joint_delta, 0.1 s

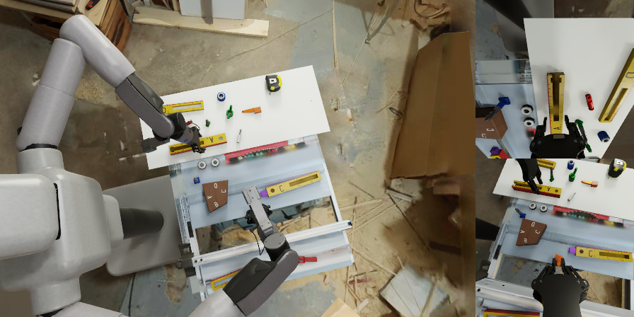R joints 94 26 -112 -57 49 8 68, 521 -65 97, -9 49 -87, 99 17 0, 14. L joints 75 123 -53 -115 32 -23 -56, 385 216 28, 26 0 -97, 0 100 0, 47. Camera 460 -84 1135, 4 18 -98, 97 -23 0

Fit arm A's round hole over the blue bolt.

R500500500500500500500486 L510505503506508506507501
